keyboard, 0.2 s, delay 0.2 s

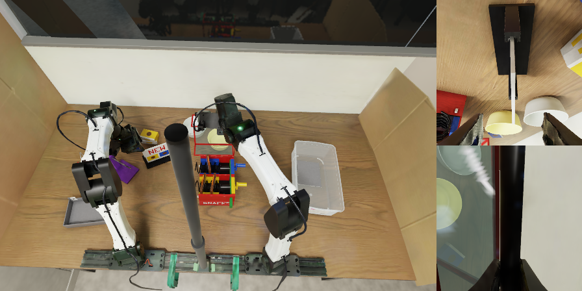R 28 689 576, -13 61 78, 0 -79 61, 14. L -309 851 540, 39 91 17, -40 0 92, 44. Camera 1008, 2 84 54, 100 -2 0

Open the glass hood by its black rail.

R> d1 f7 w12 i1 x14
